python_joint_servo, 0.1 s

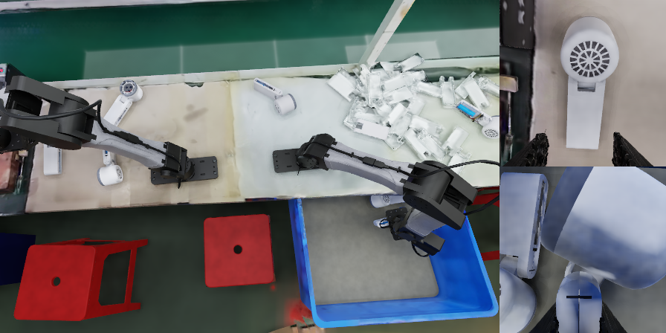R joints -130 149 71 -3 -24 -45, -198 -524 -196, 22 -36 -91, -97 -15 -18, 20. L joints 82 120 107 -74 15 78, 94 590 120, 26 1 -97, 6 -100 1, 43. Camera -247 12 859, 27 -3 -96, -10 -100 0
right.servo_j([-2.270, 2.607, 1.231, -0.048, -0.424, -0.790])
right.gripper.move(0.020)
left.servo_j([1.436, 2.092, 1.868, -1.298, 0.254, 1.369])
left.gripper.move(0.043)

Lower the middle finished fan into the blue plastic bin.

right.servo_j([-2.260, 2.604, 1.247, -0.026, -0.463, -0.772])
right.gripper.move(0.000)
left.gripper.move(0.044)
